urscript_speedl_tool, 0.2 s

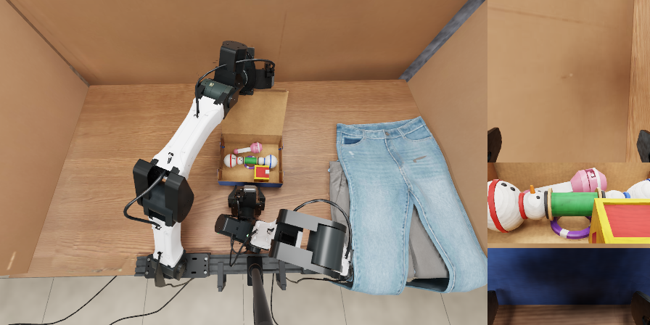R 2 791 206, 4 38 93, 100 1 -4, 80. L 7 530 526, 29 47 83, -1 87 -49, 85. Camera 826, -1 93 36, 100 1 0

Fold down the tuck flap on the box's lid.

speedl(in_tool([0.000, 0.000, 0.000, 0.00, 0.00, 0.00]), a=5) # right
rq_move(32) # right
speedl(in_tool([-0.001, 0.035, -0.034, 0.34, -0.01, 0.06]), a=5) # left
rq_move(13) # left
